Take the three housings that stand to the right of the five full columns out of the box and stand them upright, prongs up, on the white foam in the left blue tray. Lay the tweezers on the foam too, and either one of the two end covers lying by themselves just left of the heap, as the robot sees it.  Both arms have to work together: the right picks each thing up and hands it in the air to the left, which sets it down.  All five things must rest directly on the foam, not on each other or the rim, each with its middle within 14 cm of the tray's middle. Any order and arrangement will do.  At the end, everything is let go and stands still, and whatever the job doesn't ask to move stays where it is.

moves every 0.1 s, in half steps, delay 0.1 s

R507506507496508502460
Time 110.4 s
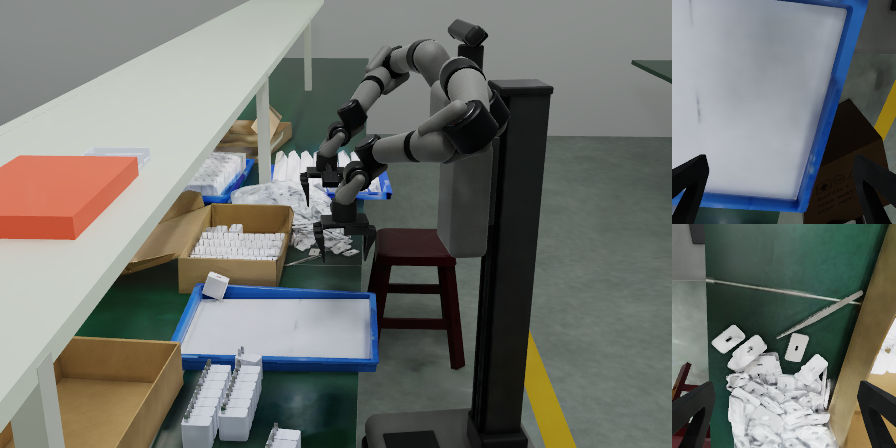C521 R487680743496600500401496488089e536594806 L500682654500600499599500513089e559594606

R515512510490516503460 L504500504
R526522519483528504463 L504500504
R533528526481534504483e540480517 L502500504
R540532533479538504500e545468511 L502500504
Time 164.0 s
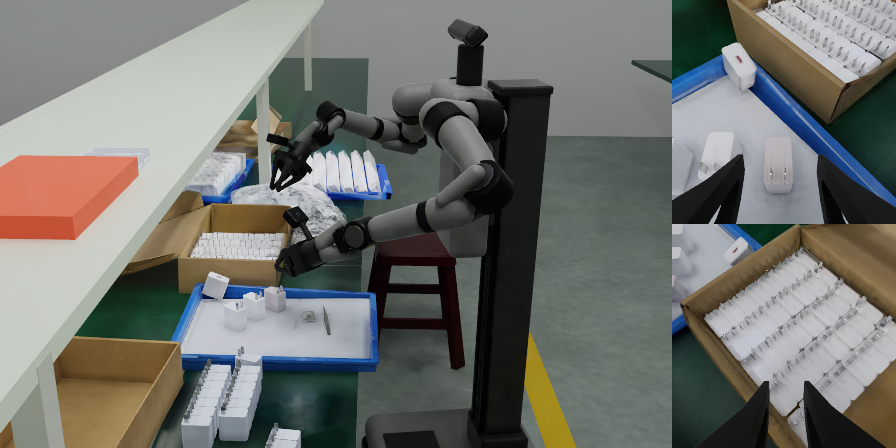C521 R454667739449567447428500569021e549645804 L465687661435550557566500575045e567623602

hold
hold
hold
hold
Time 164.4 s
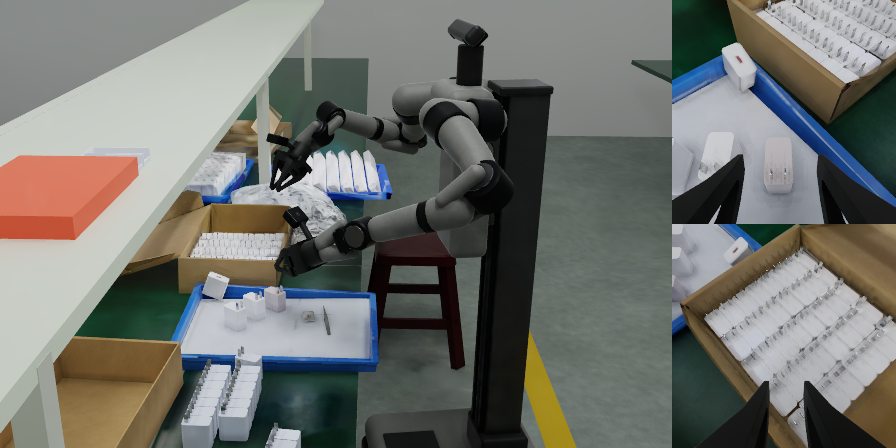C521 R454667739449567447428500569021e549645804 L465687661435550557566500575045e567623602

hold
hold
hold
hold
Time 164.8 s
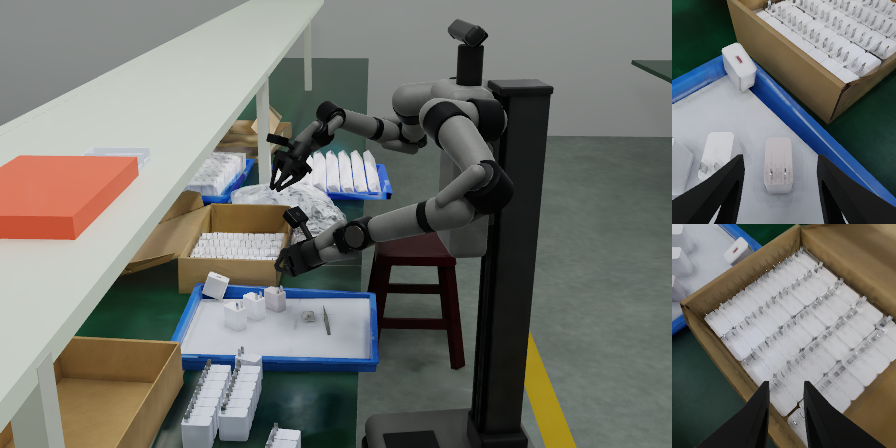C521 R454667739449567447428500569021e549645804 L465687661435550557566500575045e567623602

done
